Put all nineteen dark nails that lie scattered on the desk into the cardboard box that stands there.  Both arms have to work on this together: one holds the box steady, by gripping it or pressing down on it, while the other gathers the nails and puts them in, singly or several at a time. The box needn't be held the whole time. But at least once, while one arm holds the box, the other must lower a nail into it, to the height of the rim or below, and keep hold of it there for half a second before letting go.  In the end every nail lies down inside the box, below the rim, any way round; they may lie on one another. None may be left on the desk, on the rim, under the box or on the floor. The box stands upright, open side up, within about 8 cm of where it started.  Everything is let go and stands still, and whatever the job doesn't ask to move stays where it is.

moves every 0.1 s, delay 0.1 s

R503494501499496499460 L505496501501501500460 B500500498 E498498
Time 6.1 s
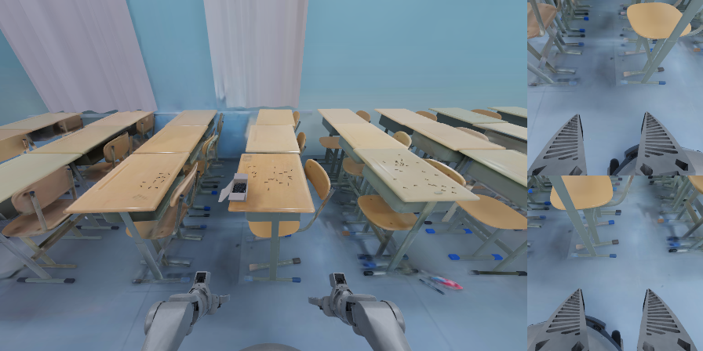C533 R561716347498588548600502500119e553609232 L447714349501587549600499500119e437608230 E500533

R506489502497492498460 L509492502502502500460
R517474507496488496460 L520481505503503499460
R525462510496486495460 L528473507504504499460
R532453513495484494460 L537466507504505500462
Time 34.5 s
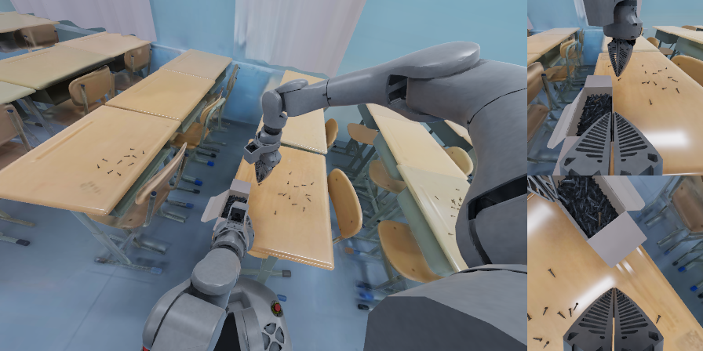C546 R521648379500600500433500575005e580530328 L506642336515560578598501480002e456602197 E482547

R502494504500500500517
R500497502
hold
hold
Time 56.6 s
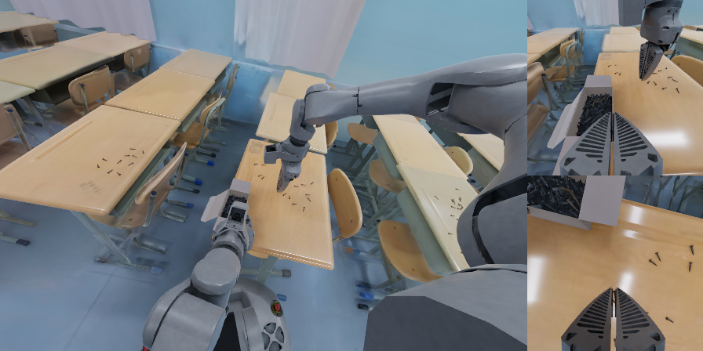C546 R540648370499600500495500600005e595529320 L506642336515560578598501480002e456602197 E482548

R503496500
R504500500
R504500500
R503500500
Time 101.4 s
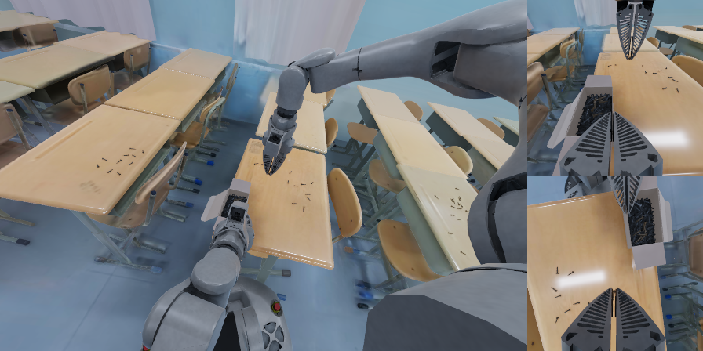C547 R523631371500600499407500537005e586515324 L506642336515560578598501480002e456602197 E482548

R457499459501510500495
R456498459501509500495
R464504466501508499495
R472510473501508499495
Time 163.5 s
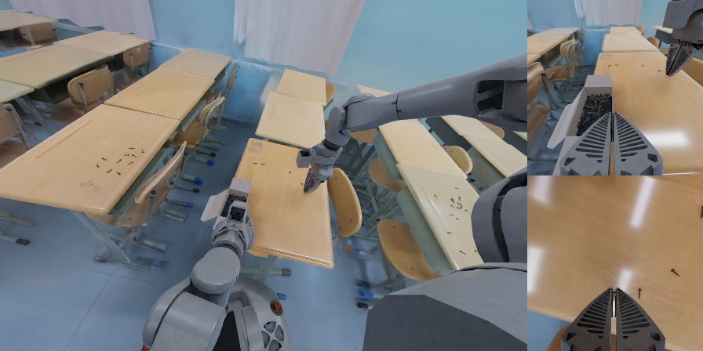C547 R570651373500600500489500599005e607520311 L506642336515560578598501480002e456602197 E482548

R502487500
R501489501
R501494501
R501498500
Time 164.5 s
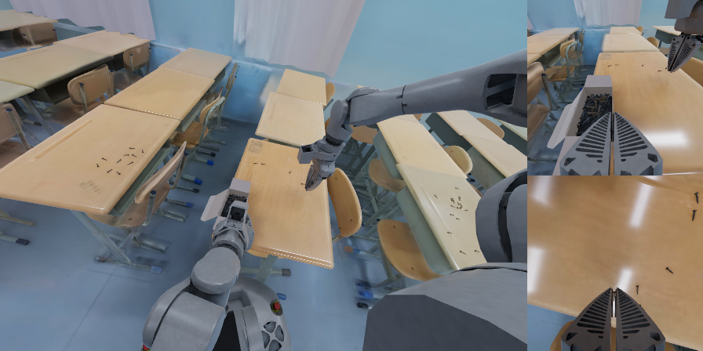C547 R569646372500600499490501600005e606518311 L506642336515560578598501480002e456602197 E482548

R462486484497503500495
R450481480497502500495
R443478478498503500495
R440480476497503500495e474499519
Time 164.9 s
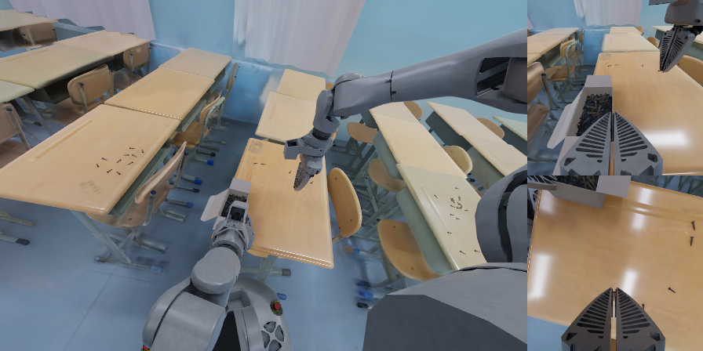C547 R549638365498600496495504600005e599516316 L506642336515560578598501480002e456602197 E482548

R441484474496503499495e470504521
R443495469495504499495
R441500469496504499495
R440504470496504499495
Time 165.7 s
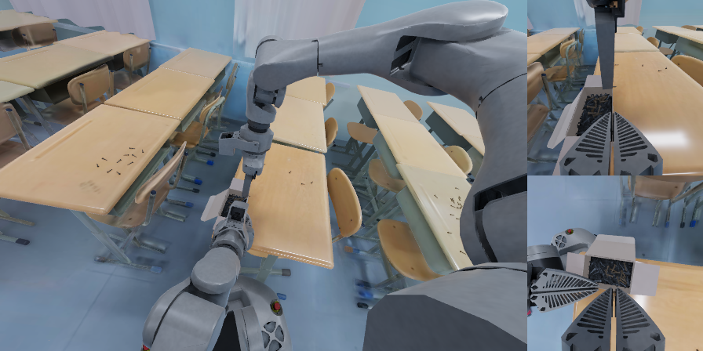C547 R501633346497599487507513599005e570521330 L506642336515560578598501480002e456602197 E482548

R476523487497503499495e472509504
R487523492497503500514e483504502
R491517499498502501509
R495508501499501501508
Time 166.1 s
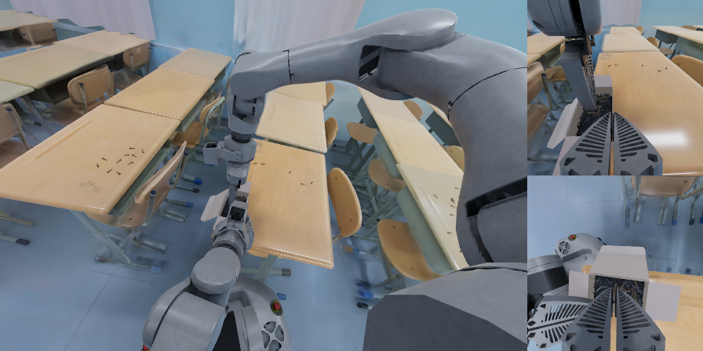C547 R495641343497599483511517598013e562525332 L506642336515560578598501480002e456602197 E482548

R498505498
R498502498
R498502499
R498502499
R498501499
hold
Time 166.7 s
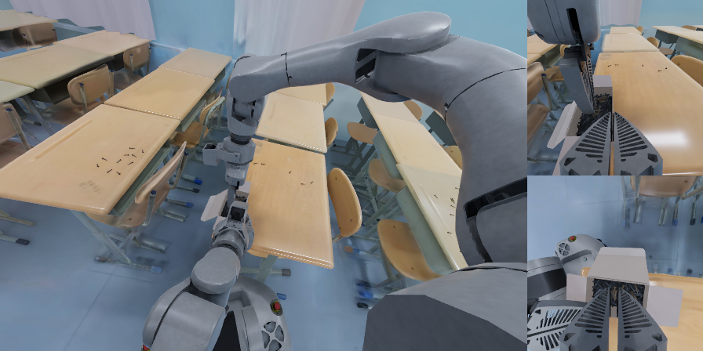C547 R495642343497598483511517598013e561525332 L506642336515560578598501480002e456602197 E482548

hold
R499496500501497500500
R499491500501495500500
R501479503502492500500
R503471506502491501500e503468498
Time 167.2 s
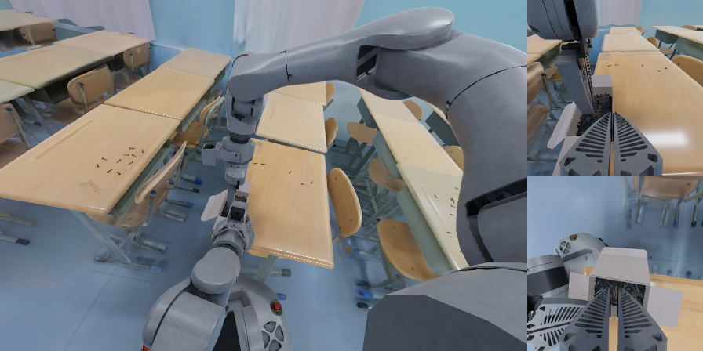C547 R495639342498599483505517598013e561522331 L506642336515560578598501480002e456602197 E482548

R509473513503489501508e508467497
R512476521504488501508
R519485524503488501506
R524491528503487502500
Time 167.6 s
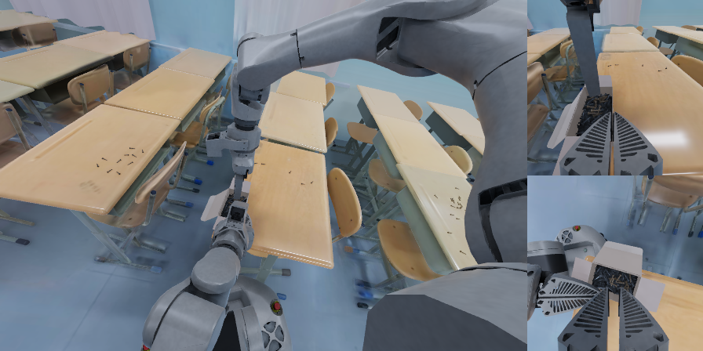C547 R501631348500599486488514598020e566513330 L506642336515560578598501480002e456602197 E482548

R532495535503487502500
R538496541503486502500
R540496544503486502500
R541496545503486502500e529506493
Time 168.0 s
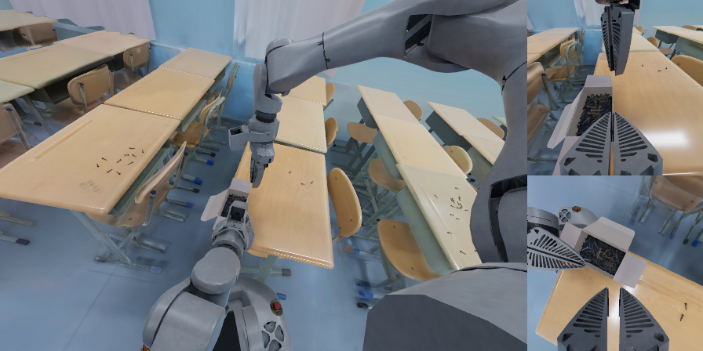C547 R517631363501600490468510594021e576510328 L506642336515560578598501480002e456602197 E482548

R541500545503486502500e527512494
R544508542502487502500
R543516541502487501500
R542520541502487501500
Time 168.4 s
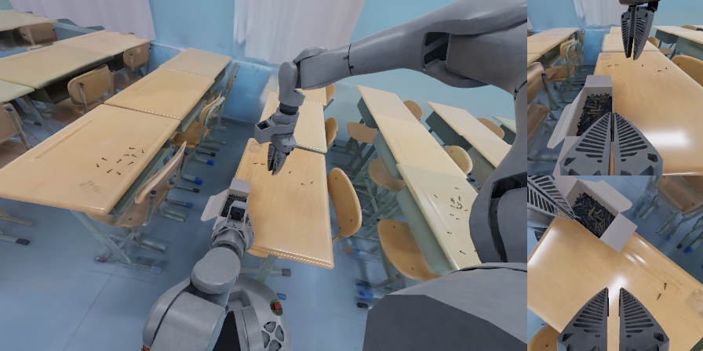C547 R534633381501600495450505586021e584515326 L506642336515560578598501480002e456602197 E482548

R542523538502488501500
R543524536502489501500
R537521531501490500500
R529518526501490500500
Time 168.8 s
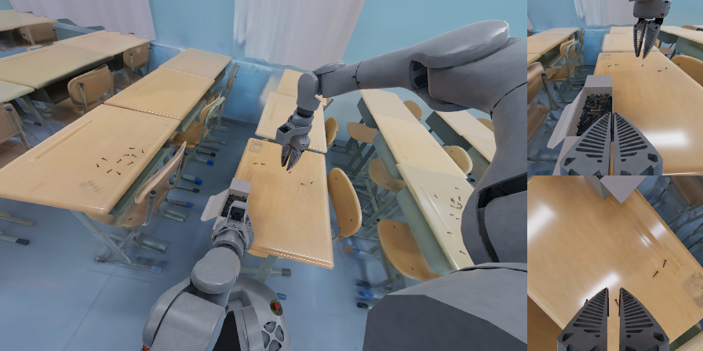C547 R551641397500600499436501577021e584525326 L506642336515560578598501480002e456602197 E482548

R517513516501491500500
R511510509501493501500
R503509505501496501500
R501512502
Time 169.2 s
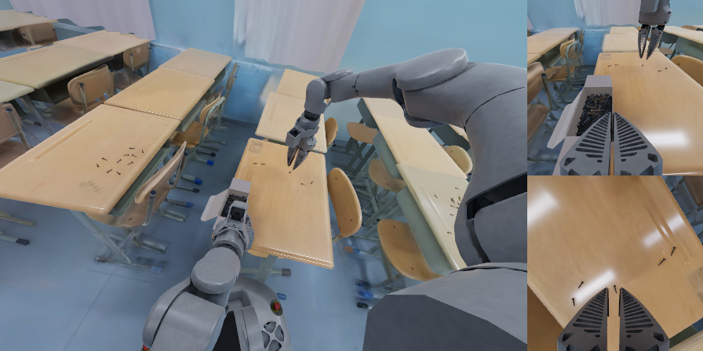C547 R556645401500600500429500571021e582532327 L506642336515560578598501480002e456602197 E482548

R499508500
R499503500
hold
hold
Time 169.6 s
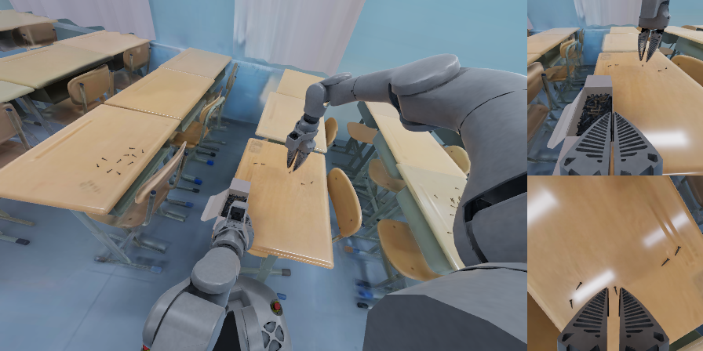C547 R556647401500600500429500570021e581534327 L506642336515560578598501480002e456602197 E482548

hold
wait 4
R500505502
R500510503
R499511500
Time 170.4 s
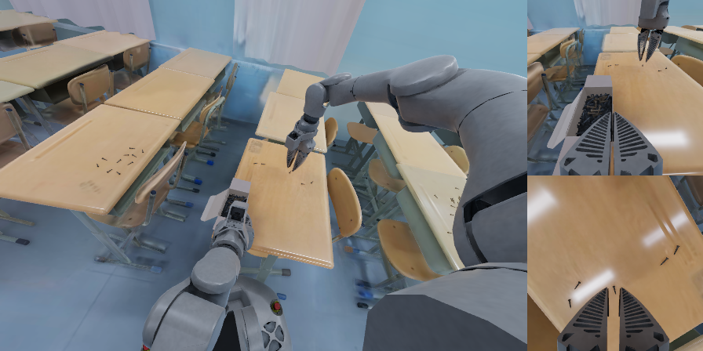C547 R556648402500600501429500571021e581535327 L506642336515560578598501480002e456602197 E482548

R499510499
R498510499
R498510499
R498508499
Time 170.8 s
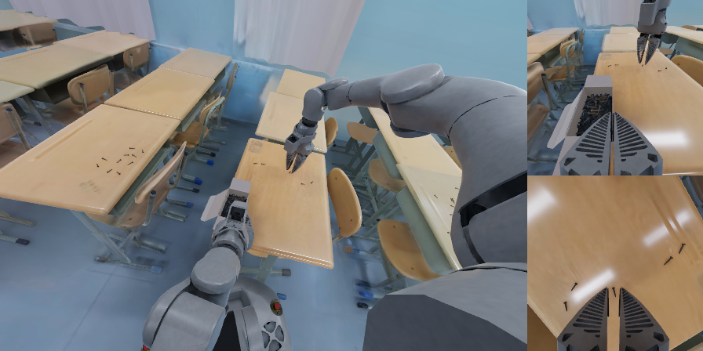C547 R556652402500600501429500570021e579538327 L506642336515560578598501480002e456602197 E482548

R499505499
R498504498
R498503499
R499502499
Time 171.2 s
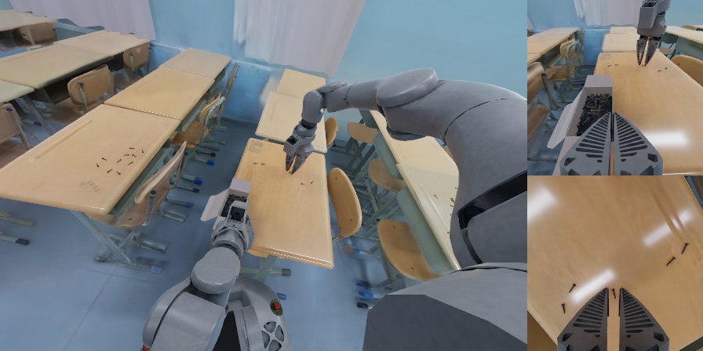C547 R556653402500600501429500570021e578539327 L506642336515560578598501480002e456602197 E482548

R499502499
R498502499
R498501499499500500495
R498501499499500500495
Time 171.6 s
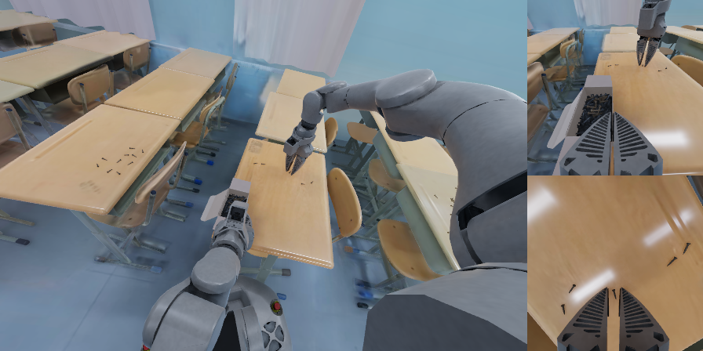C547 R556654402500600500429500571020e578540327 L506642336515560578598501480002e456602197 E482548

R499501499500500500480
R499501499500500500484
R503499502500501500495
R503500501500501500495
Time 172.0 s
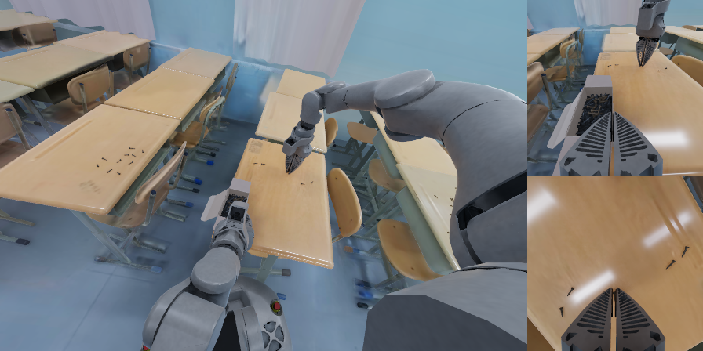C547 R556654402500600500429500571005e578540327 L506642336515560578598501480002e456602197 E482548

R498501498500500500495
R498499499
R502496502
R502492502
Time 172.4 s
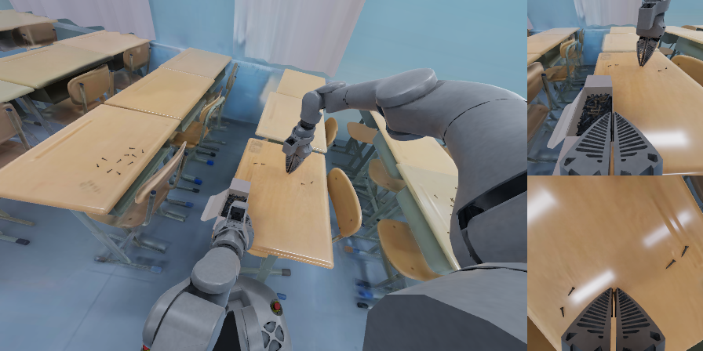C547 R555653402500600500429500571005e579539327 L506642336515560578598501480002e456602197 E482548

R503488501
R503491501
R502490501
R502487500
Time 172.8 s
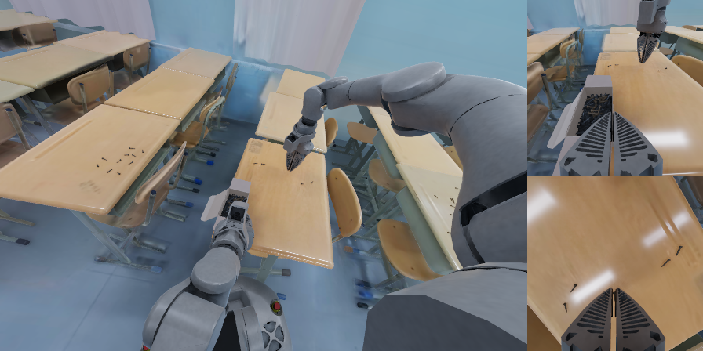C547 R555650402500600500429500570005e580536327 L506642336515560578598501480002e456602197 E482548

R502489501
R502495501
hold
hold
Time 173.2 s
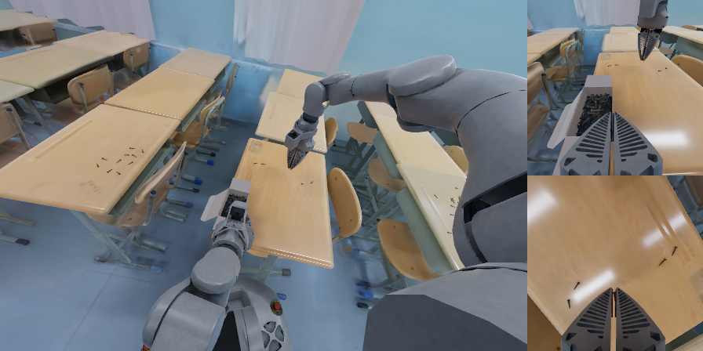C547 R555647402500600500429500570005e581534327 L506642336515560578598501480002e456602197 E482548

hold
hold
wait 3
R497499497499502500495
R494496495499504500495
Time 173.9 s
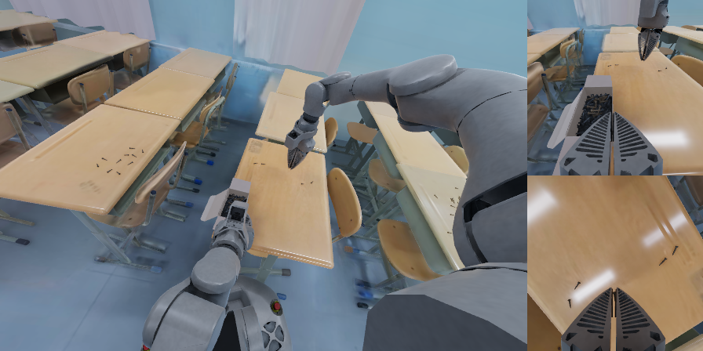C547 R556647401500600500430500571005e582533327 L506642336515560578598501480002e456602197 E482548

R484491488500505500495
R478486483501506500495
R467478477501507501495
R462473473501508501495
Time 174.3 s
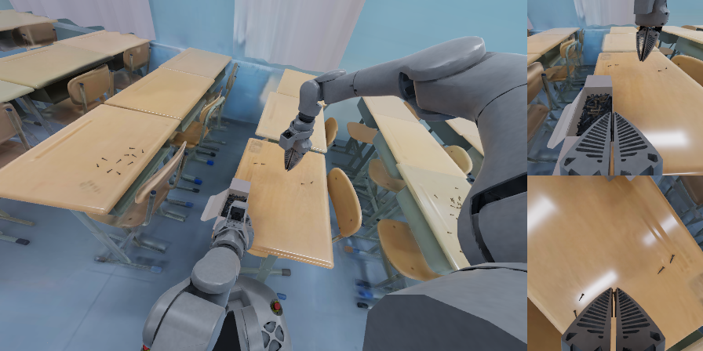C547 R548643394501600499436501577005e585525326 L506642336515560578598501480002e456602197 E482548

R458471469501509501495
R458471468501510501495
R457477467500510501495
R454481466501509500495
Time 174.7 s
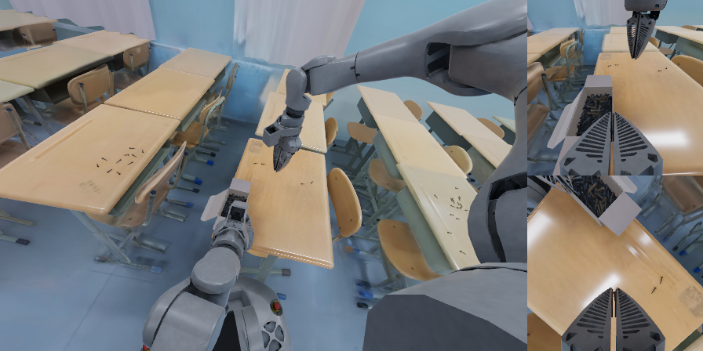C547 R531633380500600499448501585005e585514325 L506642336515560578598501480002e456602197 E482548

R453490463501509500495
R453495462500510500495
R456499463500510499495e477507509
R458502462500509499495e474513510
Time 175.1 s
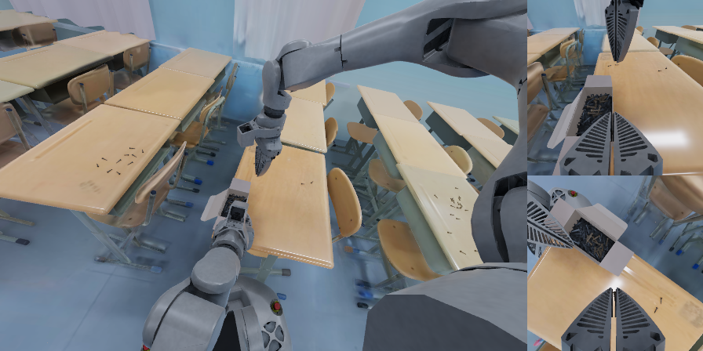C547 R511628367499600501461499592005e578511327 L506642336515560578598501480002e456602197 E482548

R468508463499509499495
R473508470499509499495
R478513477499509499495
R481519481499508499495
